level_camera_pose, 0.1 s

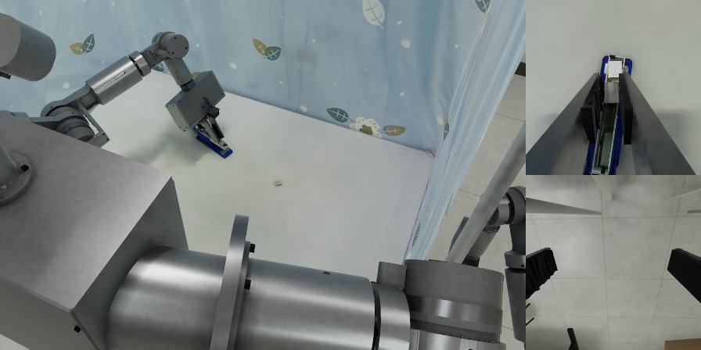R 383 959 464, 0 100 -3, 43 3 90, 96. L -127 1015 980, 42 87 -26, -53 0 -85, 12. Camera 1065, 0 77 64, 100 0 0
R596740366500600497543503590096 L468754495542587474447500415012

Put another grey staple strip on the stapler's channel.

hold
